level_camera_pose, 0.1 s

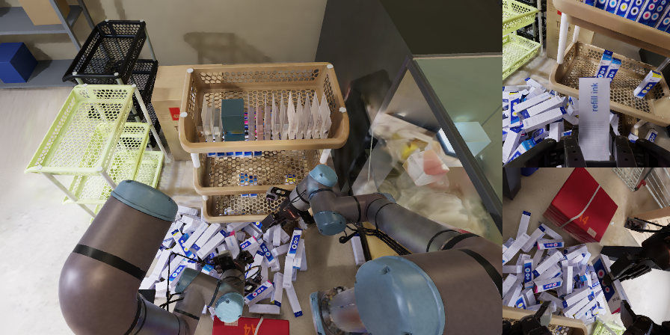R 67 955 386, -47 87 -16, -76 -49 -42, 88. L -62 1060 329, 1 71 71, 94 -24 23, 38. Camera 1028, 0 83 56, 100 1 0
R517739347453587484424451458088 L484765332501571571594476523038

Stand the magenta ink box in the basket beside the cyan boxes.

R507744345439573469452435442088 L484765332501571571594476523000
